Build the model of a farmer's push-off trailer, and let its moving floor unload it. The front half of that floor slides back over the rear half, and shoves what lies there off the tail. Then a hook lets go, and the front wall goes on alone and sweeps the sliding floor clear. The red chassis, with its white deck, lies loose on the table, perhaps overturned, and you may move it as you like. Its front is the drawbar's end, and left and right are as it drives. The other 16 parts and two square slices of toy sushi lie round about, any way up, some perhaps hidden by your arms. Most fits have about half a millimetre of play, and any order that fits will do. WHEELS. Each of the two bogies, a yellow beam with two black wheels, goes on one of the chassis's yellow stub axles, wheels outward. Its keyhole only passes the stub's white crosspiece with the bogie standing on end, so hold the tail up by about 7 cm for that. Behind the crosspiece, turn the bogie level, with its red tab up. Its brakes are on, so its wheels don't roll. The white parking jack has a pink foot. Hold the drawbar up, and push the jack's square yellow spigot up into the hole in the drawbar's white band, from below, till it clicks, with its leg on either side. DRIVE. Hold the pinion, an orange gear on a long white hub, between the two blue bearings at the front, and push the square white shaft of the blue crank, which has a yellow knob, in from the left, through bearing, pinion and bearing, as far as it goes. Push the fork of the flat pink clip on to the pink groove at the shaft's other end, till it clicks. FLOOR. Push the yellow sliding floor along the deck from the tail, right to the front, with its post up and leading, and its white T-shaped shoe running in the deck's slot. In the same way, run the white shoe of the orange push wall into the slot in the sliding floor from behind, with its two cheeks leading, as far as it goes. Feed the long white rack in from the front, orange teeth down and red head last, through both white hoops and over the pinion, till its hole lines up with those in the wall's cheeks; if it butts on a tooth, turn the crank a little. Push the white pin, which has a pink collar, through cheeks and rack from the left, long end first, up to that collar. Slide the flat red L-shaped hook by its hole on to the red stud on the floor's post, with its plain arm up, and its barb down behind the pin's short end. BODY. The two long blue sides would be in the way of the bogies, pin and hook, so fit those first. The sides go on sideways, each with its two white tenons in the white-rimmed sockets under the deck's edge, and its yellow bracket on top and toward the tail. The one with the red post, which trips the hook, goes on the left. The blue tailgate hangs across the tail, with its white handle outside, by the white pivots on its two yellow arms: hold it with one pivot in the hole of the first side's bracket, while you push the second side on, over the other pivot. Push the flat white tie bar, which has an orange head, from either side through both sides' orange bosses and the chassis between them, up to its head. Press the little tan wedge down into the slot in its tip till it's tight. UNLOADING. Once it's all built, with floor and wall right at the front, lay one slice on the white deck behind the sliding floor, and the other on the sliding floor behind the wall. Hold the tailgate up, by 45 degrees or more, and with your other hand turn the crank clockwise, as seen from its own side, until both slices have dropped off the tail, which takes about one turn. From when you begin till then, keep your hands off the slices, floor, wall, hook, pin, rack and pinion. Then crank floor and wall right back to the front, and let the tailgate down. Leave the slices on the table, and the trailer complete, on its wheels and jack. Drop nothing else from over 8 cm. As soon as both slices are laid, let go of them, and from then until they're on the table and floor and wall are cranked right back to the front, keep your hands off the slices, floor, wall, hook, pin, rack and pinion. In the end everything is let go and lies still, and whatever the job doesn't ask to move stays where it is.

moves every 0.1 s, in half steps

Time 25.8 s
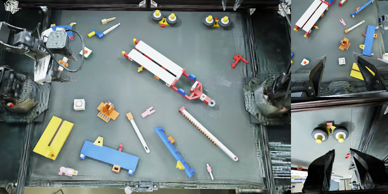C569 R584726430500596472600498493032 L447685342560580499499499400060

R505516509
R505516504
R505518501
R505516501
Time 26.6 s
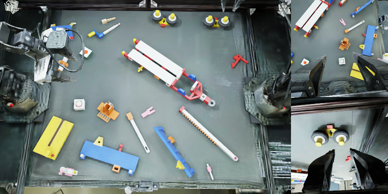C569 R584728430500596473600498493032 L447685342560580499499499400060

R507504503
R507504503
R504502502
hold
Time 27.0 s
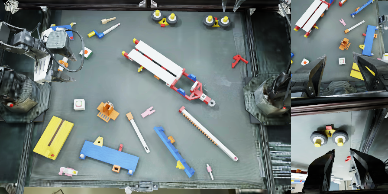C569 R585729430499596472600499493032 L447685342560580499499499400060

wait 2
R499504498
R498510497
R498514497
R498516497
R499516494
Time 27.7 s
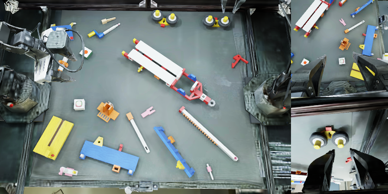C569 R585731430499596472600499493032 L447685342560580499499499400060

R497514495
R497514495
R497514495
R497516495
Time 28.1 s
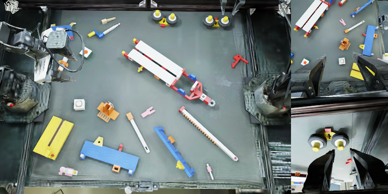C569 R585734429499596473600499492032 L447685342560580499499499400060

R496516493
R496516493
R497514495
R496514493
